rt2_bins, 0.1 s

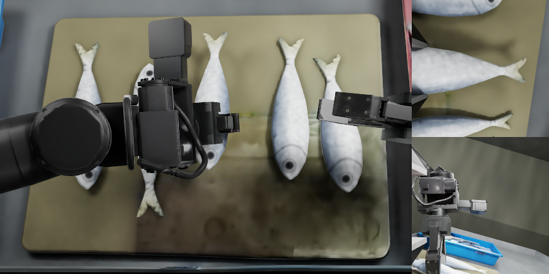R 385 -80 1004, 12 98 15, 27 11 -96, 73. L 407 76 875, 31 -19 -93, 0 -98 20, 54. Camera 153 -2 1624, 30 11 -95, 3 -99 -10

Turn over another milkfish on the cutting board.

0 128 131 127 127 133 125 80 126 127 132 116 129 129 141
